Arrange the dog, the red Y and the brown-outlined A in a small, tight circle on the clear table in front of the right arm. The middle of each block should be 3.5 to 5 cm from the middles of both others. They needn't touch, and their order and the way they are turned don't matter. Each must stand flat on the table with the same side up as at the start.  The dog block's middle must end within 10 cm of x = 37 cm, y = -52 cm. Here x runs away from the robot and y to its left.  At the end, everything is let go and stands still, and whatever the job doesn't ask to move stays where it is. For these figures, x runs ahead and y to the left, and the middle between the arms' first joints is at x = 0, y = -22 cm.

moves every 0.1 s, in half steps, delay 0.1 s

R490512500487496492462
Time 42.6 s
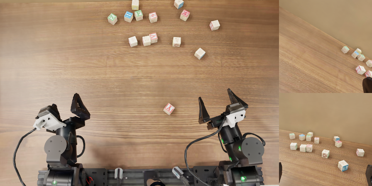C571 R556672309471500596596494529092 L438681307483516597587455522091

R480522500475492484462
R473520500468488477483
R471502502472488473500
R472500503474490472500
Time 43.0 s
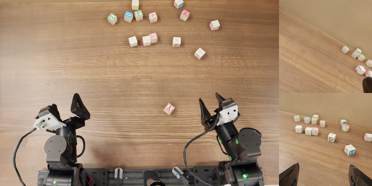C571 R552680309466520592593493536054 L438681307483516597587455522091

R475504504474490472500
R479504506474492472500
R479504508474492472500
R477504510472492473500
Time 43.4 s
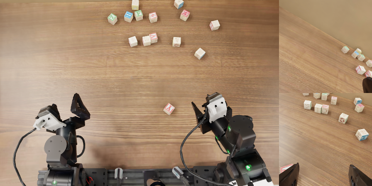C571 R547685308464545582589489545054 L438681307483516597587455522091

R477504510472492473500
R476504511474490475500
R476504511474490475500
R474504512474488475500
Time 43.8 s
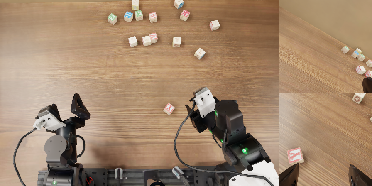C571 R543690307467567566584488554054 L438681307483516597587455522091

R472504513474488475500
R471504514475488476500
R468506514475488476500
R468510514473488478500
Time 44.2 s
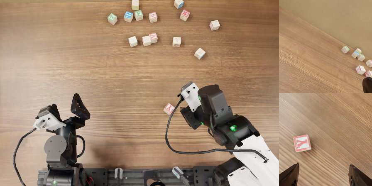C571 R539696306474585547578490562054 L438681307483516597587455522091

R468508514473486478500
R468510514473486478500
R465510514473486478500
R466510515474486479500
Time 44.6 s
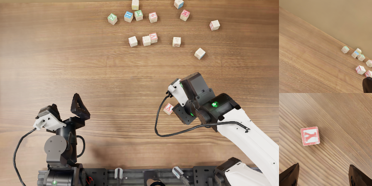C571 R535700306484595525572494569054 L438681307483516597587455522091

R469508516480488483500
R472506516485488486500
R480500513493490490500
R482498513494492492500
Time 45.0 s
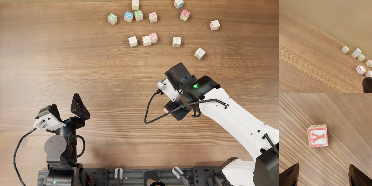C571 R531703306493599509568498573054 L438681307483516597587455522091

R481500512492492493500
R480504513490492490500
R480506510488490491500
R480504510490490493500
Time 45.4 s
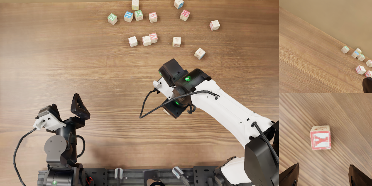C571 R530705307498600502567500575054 L438681307483516597587455522091

R483500510496492495500
R484498509499494498500
R488496507
R490496507
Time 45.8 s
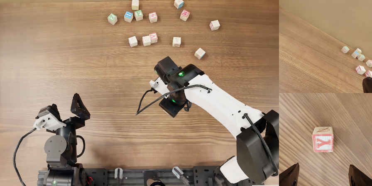C571 R528705307500600498565501576054 L438681307483516597587455522091

R490496507
R490496507
R492498506
R497498502
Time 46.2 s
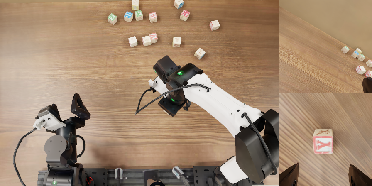C571 R528705308500600498564501576054 L438681307483516597587455522091

hold
hold
hold
R500526497502498499500
R500548493
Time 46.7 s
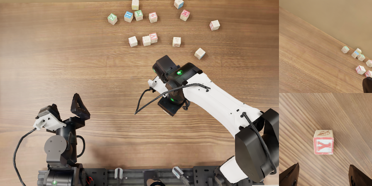C571 R527705308500600498564501577054 L438681307483516597587455522091

R505556486499496498500
R514560479495498496500
R514554485
R514548485
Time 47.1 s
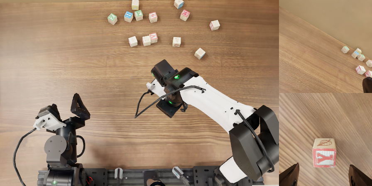C571 R526711308499600500562500578054 L438681307483516597587455522091

R514538485495500496500
R512532486
R509532488
R510534487
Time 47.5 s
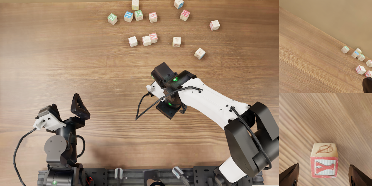C571 R526716308499600500562501579054 L438681307483516597587455522091

R512534486
R512528486
R510526490
R507526492
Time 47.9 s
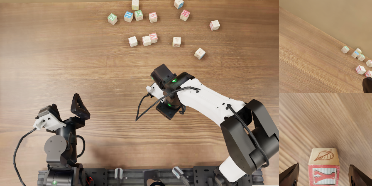C571 R526718308500600499562501579054 L438681307483516597587455522091

R508522491
R508518491
R508514491
R508514491
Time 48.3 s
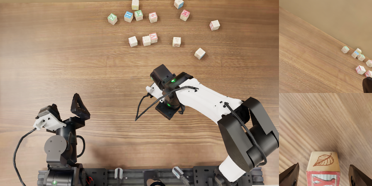C571 R526720308500600499562501579054 L438681307483516597587455522091

R508512491
R508512491
R510512490
R507508492
R503504498
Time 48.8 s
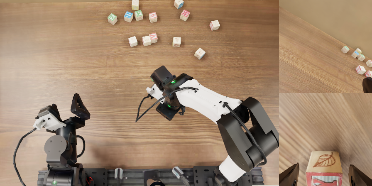C571 R527721307500600498562501579054 L438681307483516597587455522091

hold
hold
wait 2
R500500500500502500460
R500500500500502500460
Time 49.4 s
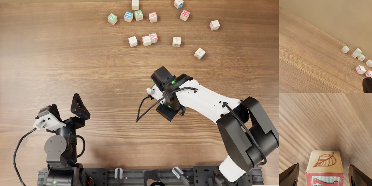C571 R527721307501600498562501579044 L438681307483516597587455522091

R500500500500502500467
R500500500500500500471
R500500500500500500471
R500500500500500500471
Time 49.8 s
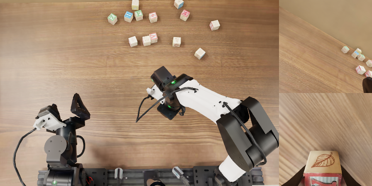C571 R527721307501600498562501579030 L438681307483516597587455522091

R496470505
R494440509
R509408528
R521384554510500507490
R538392564514494509490
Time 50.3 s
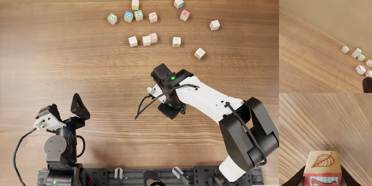C571 R529715306504600493562503578030 L438681307483516597587455522091

R548408567514484509490
R540434547509480506490
R546454548508478504490
R552462556509476506490
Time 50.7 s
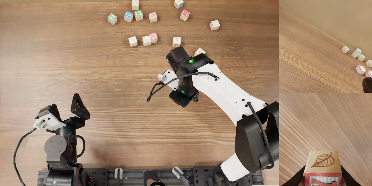C571 R537705314502600495560503580030 L438681307483516597587455522091

R548468554508478504490
R551476554507476502490
R554486555504472502490
R550490547503476500490
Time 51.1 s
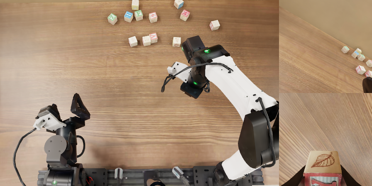C571 R546703322500600497554502584030 L438681307483516597587455522091

R553492550503474500490
R556490555503474500490
R551490552503478500490
R554494549503476500490
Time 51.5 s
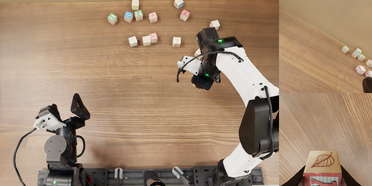C571 R555704329500600497547502588030 L438681307483516597587455522091

R557496552503474500490
R552496549503478500490
R554502549503476500490
R556506551503474500490
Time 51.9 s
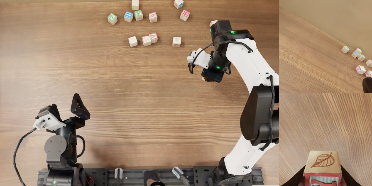C571 R564706336500600497539503592030 L438681307483516597587455522091

R550504547503478500490
R542518539503484500490
R530526533504488499490
R527532530504492499490
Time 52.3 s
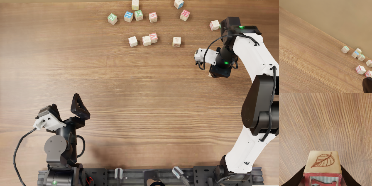C571 R571711341500600496531504595030 L438681307483516597587455522091

R524526525503494500490
R519522516
R514518512
R509516508
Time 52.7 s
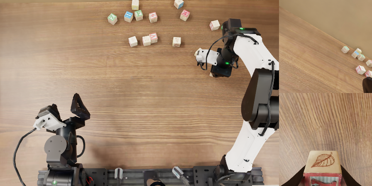C571 R574716344500600497529503596030 L438681307483516597587455522091

R508518501
R509520496
R510518493
R509516498
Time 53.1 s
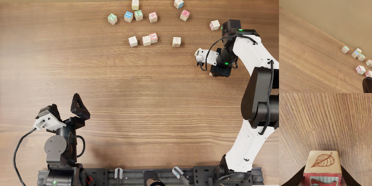C571 R574719345500600499529501596030 L438681307483516597587455522091

R508516501
R507514502
R506508501
R508504501
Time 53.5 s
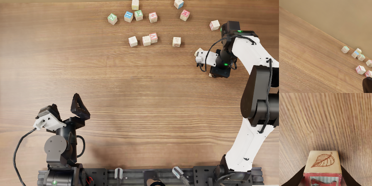C571 R574721346500600498529502596030 L438681307483516597587455522091

R507502502
R507502500
R507500500
R506500501
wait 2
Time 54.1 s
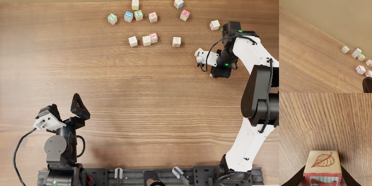C571 R575721346500600498528502596030 L438681307483516597587455522091

hold
hold
R501498502502500499524
R501498502502500499524
R501498502500500500520
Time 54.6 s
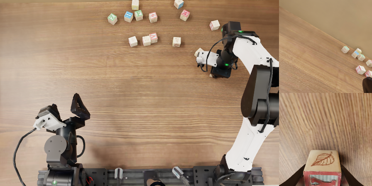C571 R575721346500600498528502596042 L438681307483516597587455522091

hold
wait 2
R500480510
R500460517
R501416524
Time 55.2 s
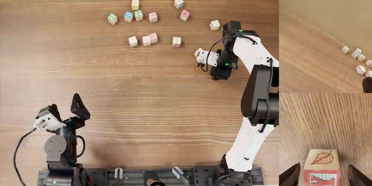C571 R575720346500600497528503596052 L438681307483516597587455522091

R501384524
R472400526511494502500
R445424526518488504500
R438446514515486504500
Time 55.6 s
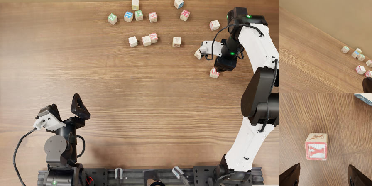C571 R575708349500600496528503596052 L438681307483516597587455522091

R420450523518482507500
R412452533520482510500
R421456534520484510500
R414464539518484511500
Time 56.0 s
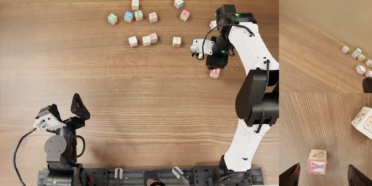C571 R565705351499600500519500598052 L438681307483516597587455522091

R410474543518484511500
R416482541516484511500
R412496533511484512500
R411502534510482510500
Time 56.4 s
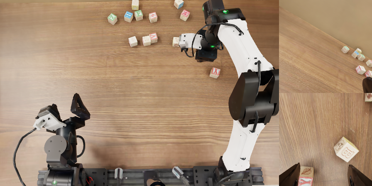C571 R554702357495599509510492599052 L438681307483516597587455522091

R417498532510484510500
R411496534511482512500
R409496538511482512500
R415496534511482512500
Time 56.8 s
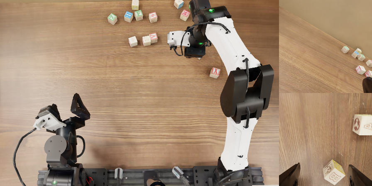C571 R543703363491599513503487599052 L438681307483516597587455522091

R410498533511480512500
R405498534511480512500
R413496530511480512500
R409500528510480510500
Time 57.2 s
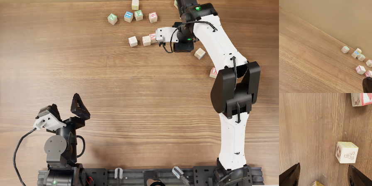C571 R532704369487598517495482598052 L438681307483516597587455522091

R412500529510480510500
R416500528510480510500
R437500512506486508500
R446500508505488506500
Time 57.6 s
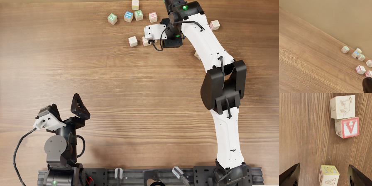C571 R522705374482596521487476596052 L438681307483516597587455522091

R447498510505488506500
R446500511506488508500
R448504504503488508500
R453504500502490506500
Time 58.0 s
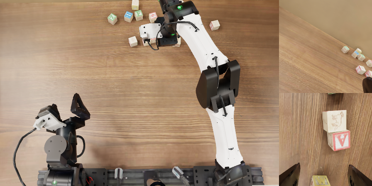C571 R517706377480595523484473595052 L438681307483516597587455522091

R457500502502490506500
R457498502502490506500
R459498498502490506500
R458500497502490506500
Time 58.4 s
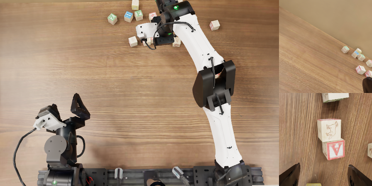C571 R514707379478594525482471594052 L438681307483516597587455522091

R464500495499492506500
R468498494499494506500
R473498490498494504500
R476498491498494504500
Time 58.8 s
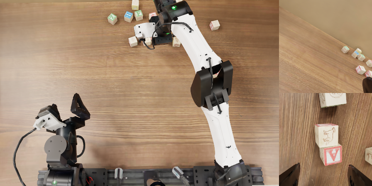C571 R512707380477594525480470593052 L438681307483516597587455522091

R476498491498496504500
R474498489498496504500
R477500490
R485498494
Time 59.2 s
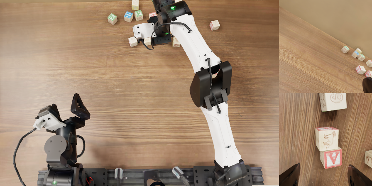C571 R510707379476594524479471593052 L438681307483516597587455522091

R494498499
hold
hold
hold
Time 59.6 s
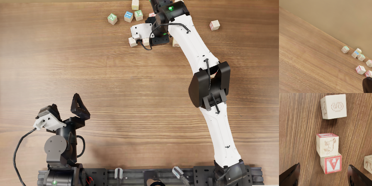C571 R508707378475594524478471593052 L438681307483516597587455522091

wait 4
R493518508504498502500
R485536514508496501500
R489538506
R491540494
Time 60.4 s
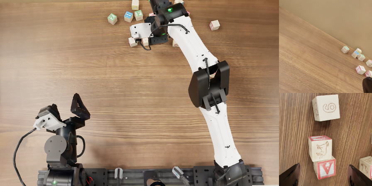C571 R507709381474593527479467592052 L438681307483516597587455522091

R489536498
R487544500
R491544494
R494540495
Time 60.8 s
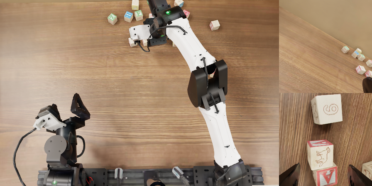C571 R506713382473592527479466592052 L438681307483516597587455522091

R492530499
R492528499
R490528500
R490520500
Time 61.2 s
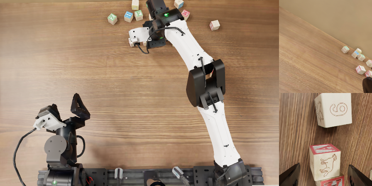C571 R506717382474593526478468592052 L438681307483516597587455522091

R489516506
R486510511
R488504511
R491502504
